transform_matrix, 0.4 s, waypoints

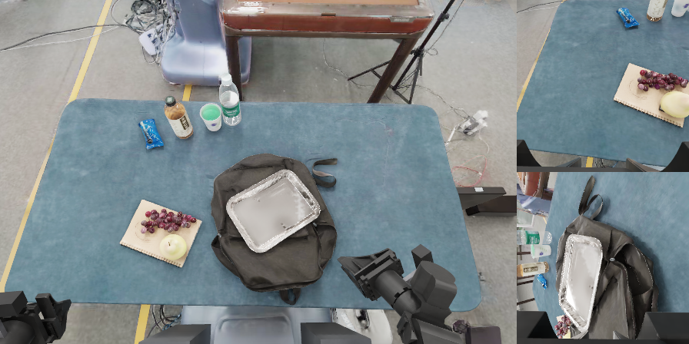R 251 -217 180, 68 30 -67, -53 -43 -73, 27. L 174 417 237, 72 9 -69, 6 -100 -7, 50. Camera 206 -7 878, 38 -1 -92, -2 -100 0
right matrix: 0.511 -0.532 0.675 0.251 -0.850 -0.432 0.302 -0.217 0.131 -0.728 -0.673 0.180; gripper: 0.027
left matrix: 0.693 0.063 0.718 0.174 -0.005 -0.996 0.093 0.417 0.721 -0.068 -0.690 0.237; gripper: 0.050

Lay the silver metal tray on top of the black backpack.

right matrix: 0.504 -0.535 0.678 0.252 -0.855 -0.419 0.305 -0.217 0.121 -0.733 -0.669 0.182
left matrix: 0.694 0.064 0.717 0.174 -0.004 -0.996 0.092 0.417 0.720 -0.067 -0.691 0.237
